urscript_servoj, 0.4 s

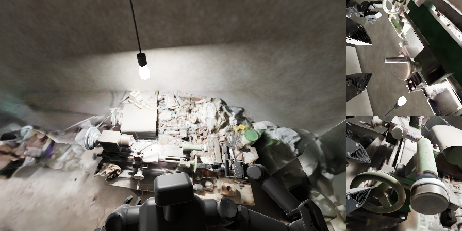R joints 93 -64 -87 -139 -131 45 4, 281 -201 200, 34 76 -55, 22 -63 -74, 45. L joints 66 35 15 -108 111 67 -71, 120 227 158, 72 -53 45, 13 74 66, 51. Camera -47 -5 1161, 62 -3 -78, -6 -100 -1
servoj([1.6181, -1.1239, -1.5256, -2.4208, -2.2854, 0.7933, 0.0769]) # right
rq_move(148) # right
servoj([1.1505, 0.6160, 0.2650, -1.8898, 1.9441, 1.1681, -1.2354]) # left
rq_move(135) # left

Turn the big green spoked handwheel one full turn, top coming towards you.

servoj([1.6598, -1.2388, -1.5489, -2.3685, -2.3914, 0.7696, -0.0246]) # right
rq_move(147) # right
rq_move(136) # left
